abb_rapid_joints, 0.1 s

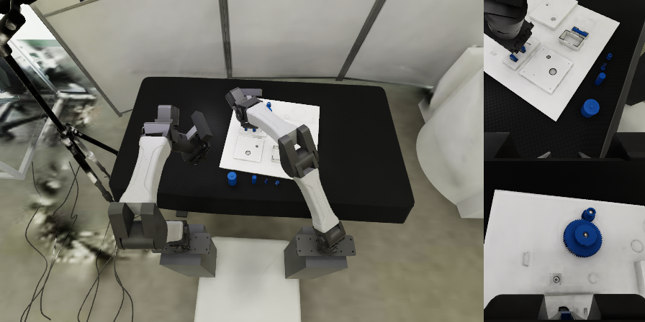R joints 34 140 121 -47 31 34, 478 -5 40, 58 -23 -78, -16 -97 17, 9. L joints 0 75 65 -61 37 59, 259 178 168, 27 -61 -75, -91 -41 0, 30. Camera -175 28 955, 47 2 -88, 2 -100 -1
T_ROB_R: MoveAbsJ [34.3,139.8,121.0,-47.5,31.3,33.7], vmax, fine, tool0;
T_ROB_R: g_MoveTo 9.0;
T_ROB_L: MoveAbsJ [0.3,74.7,65.5,-61.1,37.5,59.3], vmax, fine, tool0;
T_ROB_L: g_MoveTo 30.2;

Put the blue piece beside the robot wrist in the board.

T_ROB_R: MoveAbsJ [34.8,141.7,124.3,-49.6,31.2,34.1], vmax, fine, tool0;
T_ROB_R: g_MoveTo 0.0;
T_ROB_L: g_MoveTo 29.8;
